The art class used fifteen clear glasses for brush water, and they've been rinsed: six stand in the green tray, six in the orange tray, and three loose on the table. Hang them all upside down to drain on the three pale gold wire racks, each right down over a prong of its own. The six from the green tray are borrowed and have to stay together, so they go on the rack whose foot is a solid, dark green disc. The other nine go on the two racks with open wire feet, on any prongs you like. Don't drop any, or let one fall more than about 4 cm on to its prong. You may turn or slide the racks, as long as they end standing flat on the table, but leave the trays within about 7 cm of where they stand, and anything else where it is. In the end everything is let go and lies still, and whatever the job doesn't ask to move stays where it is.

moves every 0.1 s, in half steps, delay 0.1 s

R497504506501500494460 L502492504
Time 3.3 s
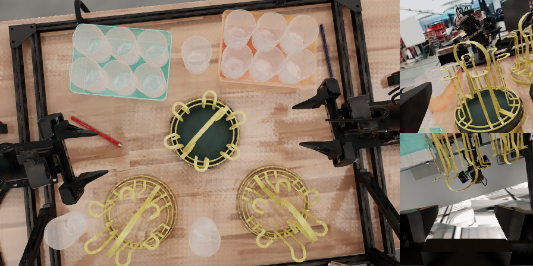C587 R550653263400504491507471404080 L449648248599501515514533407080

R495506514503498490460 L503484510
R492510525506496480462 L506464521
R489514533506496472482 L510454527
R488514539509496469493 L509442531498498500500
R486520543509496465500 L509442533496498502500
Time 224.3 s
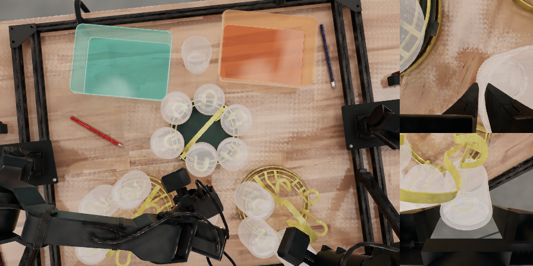C587 R554661190477595477584507447071 L498683218525596512542501409005

R500502502500500502509 L498478500
R500498500500500500507 L500456498501500494496
R502494502 L504442498501502488496
R504474504498500502500 L506438501504504478496
R505460507498502504500 L504442502507504470496
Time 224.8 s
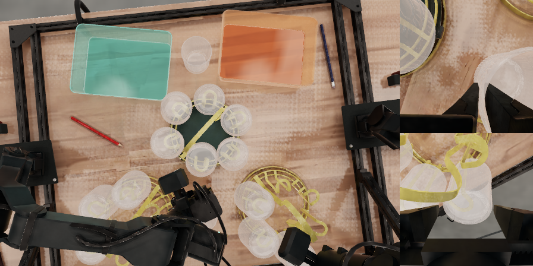C587 R554660190477594477584508447079 L497676219528595513541501409004

R501446514491506511500 L502448504509504467496
R496444522486510519500 L501452506509504467496
R487452533484512525500 L501452510509504467496
R481458536481514528500 L499452512507504464496
R476466542479514528500 L499452514507504464496
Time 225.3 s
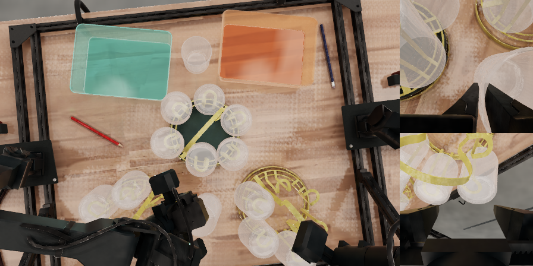C587 R553647195462587469579513440079 L497665220553583519537498407004

R476466544479514530500 L499450514507506464496
R476468544479514530500 L501450516509504467496
R474468544479516530500 L501452516509504467496
R472468546479516530500 L500452518507504464496
R474470546479514530500 L500452518507506464496
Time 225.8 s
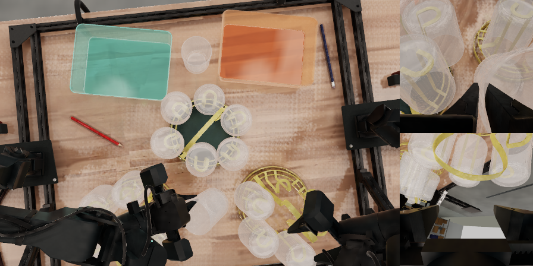C587 R546639205437568461566520428079 L497655224574563522532495405004

R474470546479514530500 L504450520507506464496
R474470544479514528500 L504450520509504467496
R472470544479514528500 L504450518509504467496
R472470544479514530500 L505450516507504464496
R474472542479514530500 L507450517507504464496
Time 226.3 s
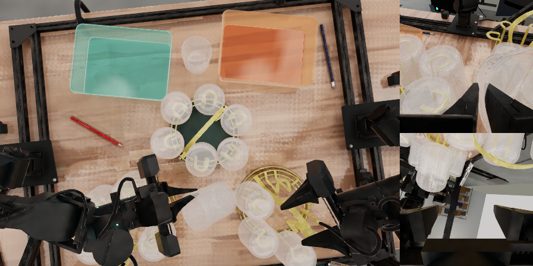C587 R539631217418542461551521417079 L498645229590539522526495403004

R476474540479514530500 L507450517507506464496
R477474536479514530500 L507450517509506467496
R477476534479514530500 L507448515509506465496
R479478530479514528500 L507448513509506465496
R481478528479514528500 L507450515509506465496
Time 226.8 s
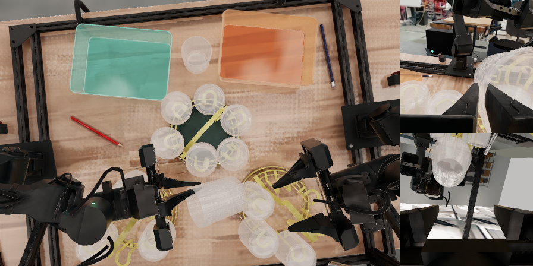C587 R532624226407512466536517408079 L500634234598510519520496402004

R482480524479514530500 L507450515509506467496
R484484521481514528500 L505452512507504468496
R491492515488510517500 L503468506504502478496
R491492511489508515500 L501474506504504480496
R489492509489508515500 L501472506504504480496
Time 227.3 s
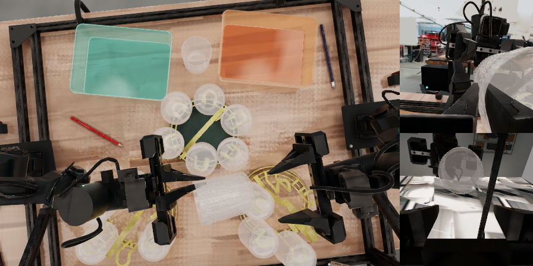C587 R528619231404488476523509403079 L501625237598486516516498401004

R491490509489508515500 L501470506506502480496
R493492507491506511500 L502474502503502484496
R491492507491506513500 L502476504506504480496
R487488507488508517500 L499472506506504472496
R490490505491506513500 L498474504504504474496
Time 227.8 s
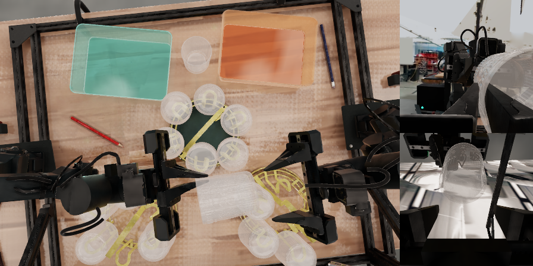C587 R525617232405474483516503401079 L502621239595471512513500401004

R494494503493504507500 L498482502504504482496
L498488500503502492496
L498490500
L498490498
L498492498
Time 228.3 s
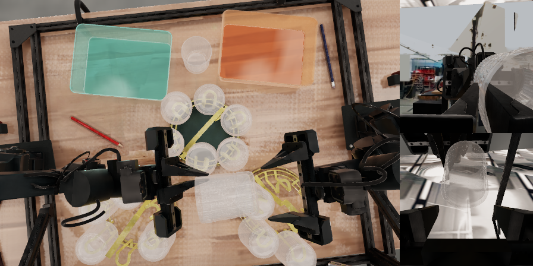C587 R524615233406468487514500401079 L502619239592463510511502401004

L498490498
L498492500
L500496500
hold
hold
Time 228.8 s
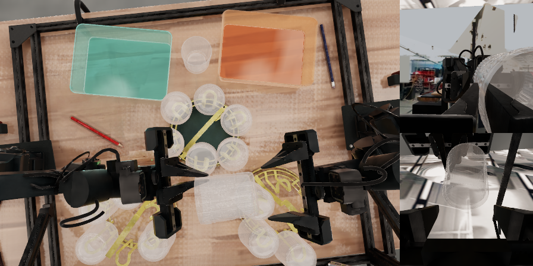C587 R524615233406468488513499401079 L502618239592462510511502401004

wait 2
R494502497502498498500
R488504499
R484500499500496500500
R484500497
R484500497
R482500496
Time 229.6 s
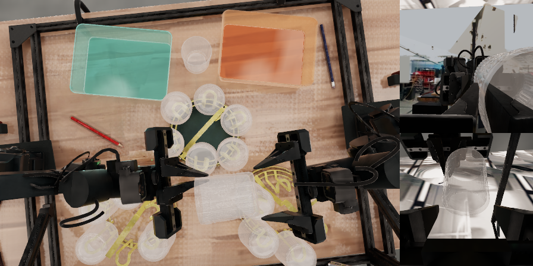C587 R521616233406469485515500401079 L502618239592462510511502401004

R484500497
R486500497
R490500499
R490500499
R490500497
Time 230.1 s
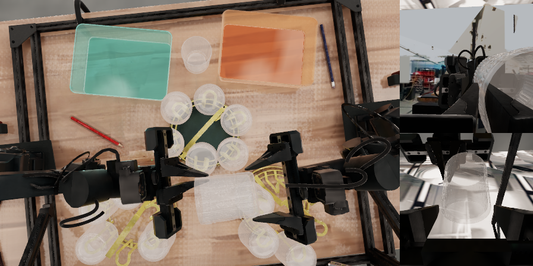C587 R517617232406469486515500401079 L502618239592461510511502401004

R490500497
R492498499
R496498500500500500478
R498498500500500500478
R498498500500500500486
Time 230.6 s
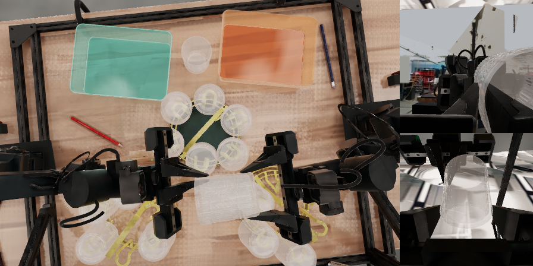C587 R516617232406469486515500401071 L502618239592462510511502401004

R498500500500500500486
R500498500500500500486
hold
L500500500500500500526
L500500500500500500526
R504500498 L488502499500500500520
R508496503 L478504496
R516498503 L464510499
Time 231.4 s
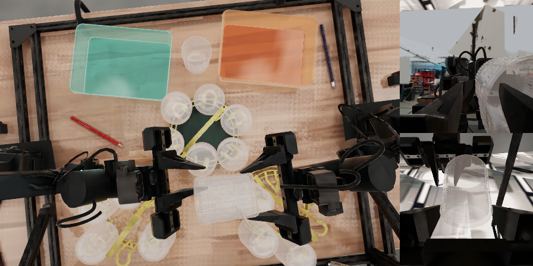C587 R516617232406470485515500401071 L501618239592461510511501401029

R524498504500498498490 L456514502498500504500
R540498506499498490490 L461526527497498512500
R552500505499498484490 L473536550496496520500
R556504503500498482490 L492540564494496524500
R554506505498498482490 L504536565494496522500
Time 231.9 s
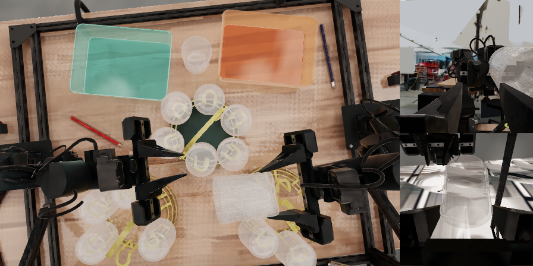C587 R525617233404477484517499401071 L492623246594469513513500401029

R548506504497496484490 L509530559496498520500
R548506504498496482490 L509530559496498520500
R550508500500496480490 L511534561494498524500
R544506500500498482490 L511530555494496520500
R544508500499498484490 L511530555494496520500
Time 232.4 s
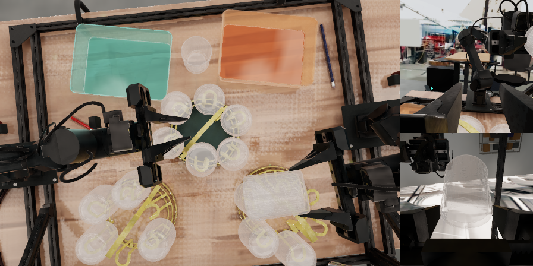C587 R537619233402493481519496402071 L494631262598488517517498401029

R546508500498498482490 L513534559496496524500
R540508498497498484490 L509530553496498522500
R540508498498498482490 L507530551494498522500
R545508496498498480490 L509534557494496524500
R537508495500498482490 L508526547496496520500
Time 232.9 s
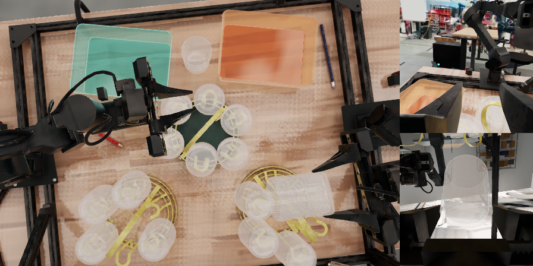C587 R548621232403508479520492402071 L496638276598506520520496402029

R535510495498498482490 L506528547496498522500
R543512492498498478490 L507534555494496526500
R533510495499498484490 L504528543494496520500
R531510495499498484490 L504528541494496520500
R537514487500496478490 L505532553494496526500
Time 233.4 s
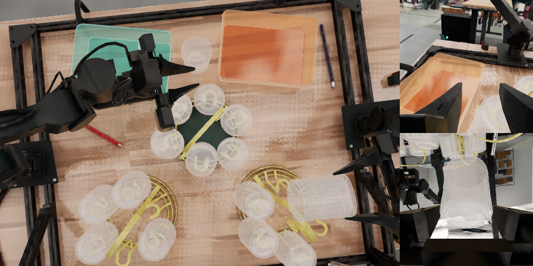C587 R558623230405522477521488403071 L498645288594525523525496403029

R546516484496496474490 L503538560491496531500
R541516486498498474490 L503538556491496531500
R540516483498496474490 L501538552491496529500
R538516481498496474490 L501536552493494530500
R534516481498496476490 L500536548493494532500
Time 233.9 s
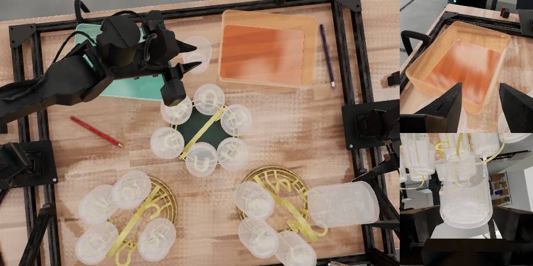C587 R568627226413542473521481404071 L498654302584549524529496405029

R532516483500496480490 L500534546491494531500
R528514482499498486490 L498536542491494531500
R526514482501500492490 L499532538491494531500
R524514484 L497530534493496532500
R521512486 L497528532493494532500
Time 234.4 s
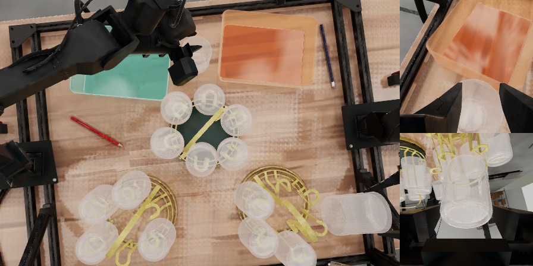C587 R576631221420553472520480404071 L498662313567571523535498406029

R517510485 L498528528492494527500
R515510485 L496530526492496527500
R513510487 L496528522494498520500
R511510489 L496524518497498512500
R507506495 L499516510
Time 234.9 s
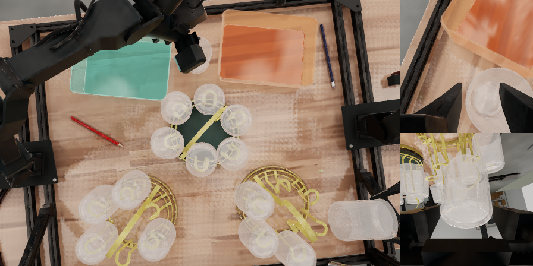C587 R580634218420553472520480404071 L497668320549584521538501408029

R504506496 L499512506
R505506494 L499512506
R503506494 L497516506
R500504496 L498514502
R500504498 L500514502
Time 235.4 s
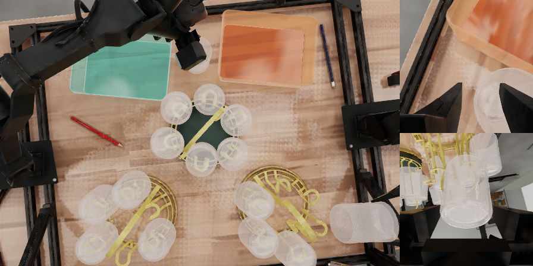C587 R582636216420553472520479404071 L496671322548585521539501408029

R500506496 L500512500
R500506496 L498514500
R498504498 L498512498
L498510498
R498502500 L498506498
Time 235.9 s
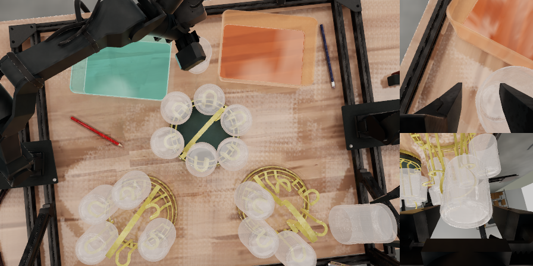C587 R582637215420553472520480404071 L496673322548585521539501408029

hold
hold
hold
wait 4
R496504498500500498490 L502506500
R490508495501500494490 L502514500
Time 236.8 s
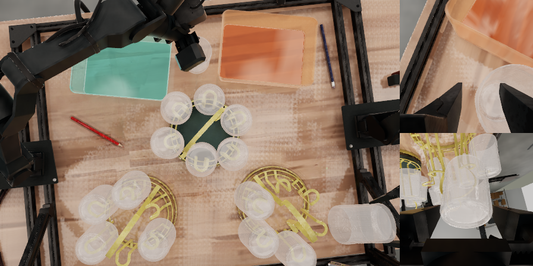C587 R581637215420553472520480404071 L496674322548585521539501408029

R489512493503498494490 L500520500
R489512493503498494490 L500520500
R489512493503500494490 L500518500
R489512493503500492490 L500518502
R489512493503500492490 L500518500
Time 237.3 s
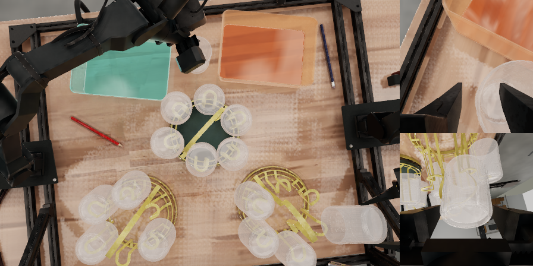C587 R578640214423558473519480404071 L496678322548585521539501408029

R489512491503498492490 L500520500
R489512491503500492490 L500520500
R489514491503500492490 L500520502
R489514491505500492490 L500512500500500502470
R489514491503498492490 L500506502500500502470
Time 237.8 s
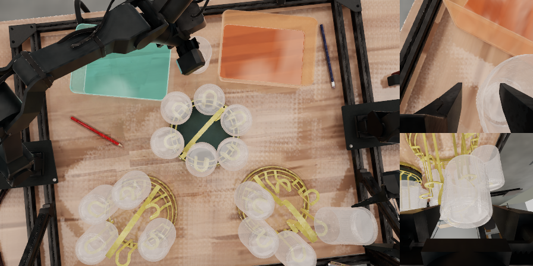C587 R576644212427563475517482403071 L496683322548585521539501408023

R489514491505498492490 L502500500500500500482
R489514491505498490490 L502500500500500500494
R489514493505500490490 L500502500500500500494
R491512491503500490490 L500502502500500500494
R491514491505500490490
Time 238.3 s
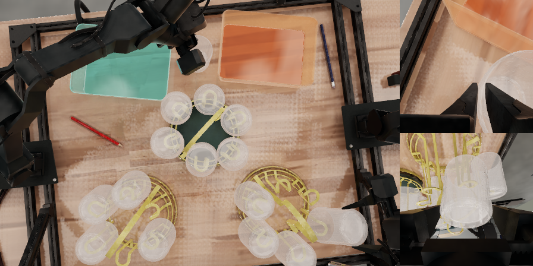C587 R573647211432570477517484403071 L496683322548585521539501408006

R491514491505498490490
R491516491505498490490
R491516491505498488490
R491516491505500488490
R493514491505500488490
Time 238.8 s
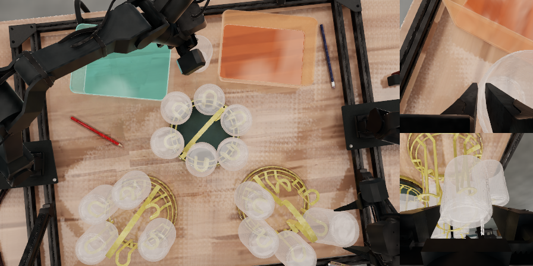C587 R570651209439577480516487402071 L496683322548585521539500408006

R493516491507498489490
R493516491507498489490
R493518491507498487490
R493518493505500486490
R495518493505500486490
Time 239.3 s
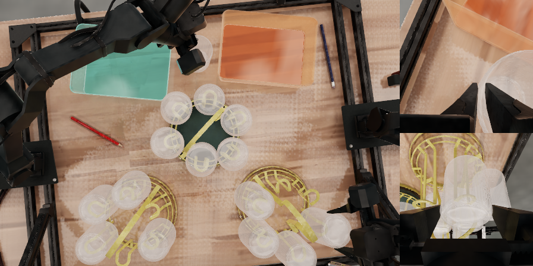C587 R568656207447584484515491402071 L496683322548585521539500408006

R495516493507500487490
R497516494507498489490
R496514496505498488490
R498512496505500490490
R498506496
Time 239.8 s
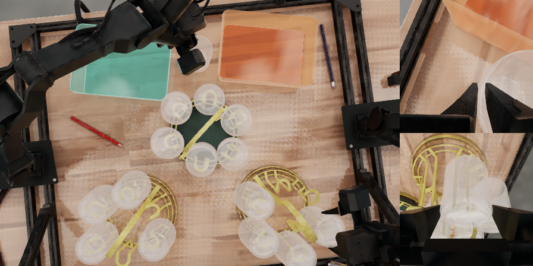C587 R567660206456589489515495401071 L496683322548585520539500408006

R500506496502500496490
R498508496503500494490
R498510496505498492490
R498508498503500492490
R500504498
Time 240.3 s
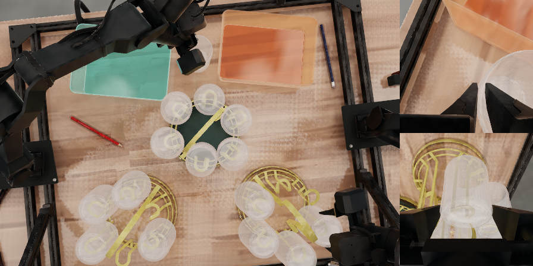C587 R567662205461592491514497401071 L496683322548585520539500408006

hold
hold
hold
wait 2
R500500500502500500514 L500488500
R500500500500500498509 L500476498
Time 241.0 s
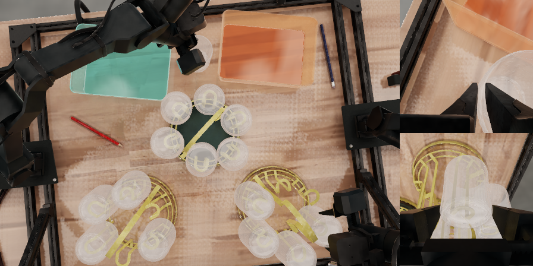C587 R567662205462592492514497401071 L496683322548585520539500408006

R500496500500500500508 L500450498503500494495
R500494500 L502428498503502490495
R502494500 L504442498503502490495
R504476502 L503434494505504484495
R506456505500500504500 L503418490506504476495
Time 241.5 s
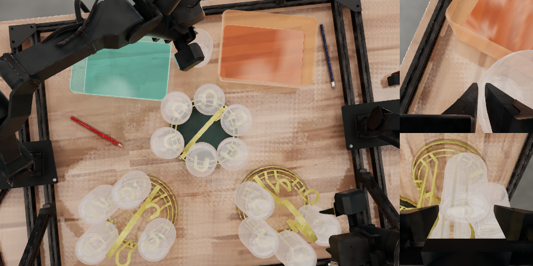C587 R567660205462592492515497401079 L496672322552583521538500408005

R497434512499500514500 L503398486509506469495
R488424521498500524500 L506396480509506469495
R471424534495502532500 L505406468507506468495
R456432542495502536500 L506406460509506469495
R445442549497502538500 L506414450509506469495
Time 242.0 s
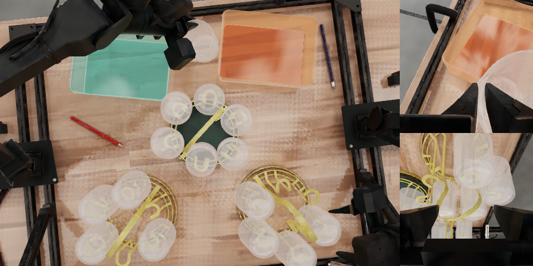C587 R564644210446584489514497401079 L497650317571567524534497406005

R445450553499502538500 L507418442509506469495
R449456552497502536500 L506432438507506468495
R453462552497502534500 L506442438507504470495
R469476535498500524500 L504462456506504480495
R471476538498500526500 L502466460506504478495
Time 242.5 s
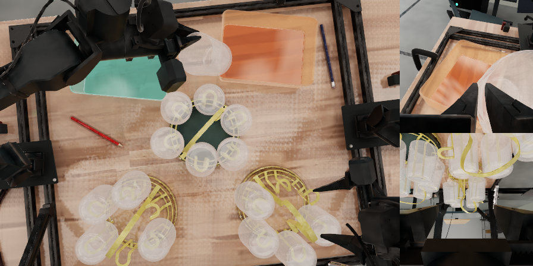C587 R551632222424563487514498401079 L499634304585546524530495405005

R466470545497500532500 L500462454506504474495
R475478534500500522500 L501470462506504480495
R477478534498500524500 L501470462506504478495
R472472544495502532500 L498466456506504472495
R465466551496502540500 L501462446509506469495
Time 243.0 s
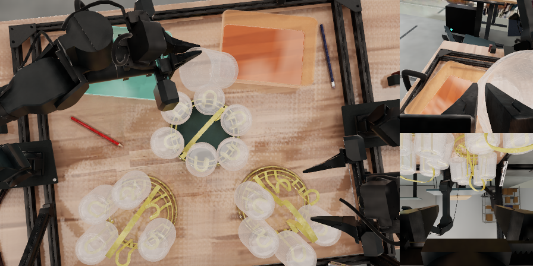C587 R544626232411544486514498401079 L499628294593529524526495404005

R470468547497500538500 L499458448509504469495
R472468546497500538500 L498462452509504469495
R474468544497500538500 L498462452507506468495
R477470538499500538500 L498460452507506468495
R477472538499502538500 L496460449507504468495
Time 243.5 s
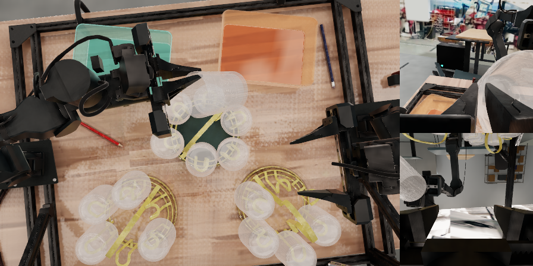C587 R536618244402512486514498401079 L500620282598503521521496402005

R477472532497500538500 L497454446509504467495
R477472530497500538500 L495448441509506467495
R484486517498500522500 L497464462506504480495
R483480515498500522500 L497466470504502480495
R472472522498500528500 L497460464506504474495
